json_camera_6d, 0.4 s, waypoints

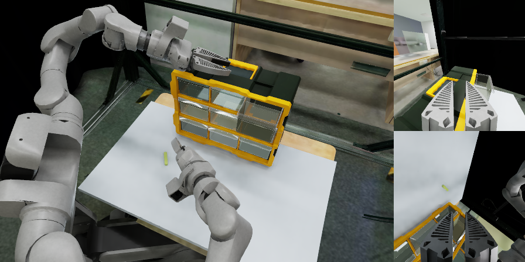R -56 46 958, -30 -37 88, -63 -61 -48, 36. L 87 -195 904, 94 26 20, -6 74 -67, 36. Camera 897, 0 -67 -74
{"right": {"position": [-0.056, 0.046, 0.958], "rotation": [-0.715, 0.698, 0.049, -0.631, -0.613, -0.475], "gripper": 0.036}, "left": {"position": [0.087, -0.195, 0.904], "rotation": [0.327, -0.621, -0.712, -0.063, 0.738, -0.672], "gripper": 0.036}}

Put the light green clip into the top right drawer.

{"right": {"position": [-0.116, 0.079, 1.029], "rotation": [-0.010, 0.994, -0.110, -0.987, -0.028, -0.157], "gripper": 0.038}, "left": {"position": [0.087, -0.195, 0.905], "rotation": [0.326, -0.621, -0.712, -0.063, 0.738, -0.672], "gripper": 0.038}}
